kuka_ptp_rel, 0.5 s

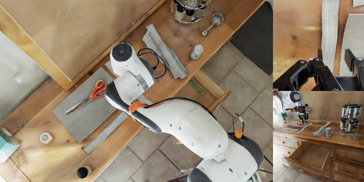R joints 12 34 7 -88 -6 122 -4, 673 220 70, 2 1 -100, -44 90 0, 41. Camera 356 275 1160, 23 -8 -97, -31 -95 0

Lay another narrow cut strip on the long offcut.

PTP_REL {A1 -0.03, A2 3.59, A3 -0.21, A4 -0.81, A5 -0.24, A6 4.06, A7 -0.40}
GRIP(42.1)
